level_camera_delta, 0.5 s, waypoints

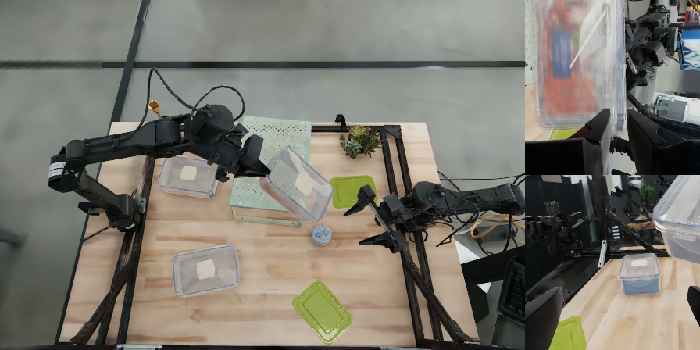R 240 823 228, -94 -3 -35, -35 16 92, 81. L -1 692 326, 84 51 -17, 51 -86 -10, 12. Camera 1037, -1 91 42, 100 1 0

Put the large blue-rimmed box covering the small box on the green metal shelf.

L464517654499454487488
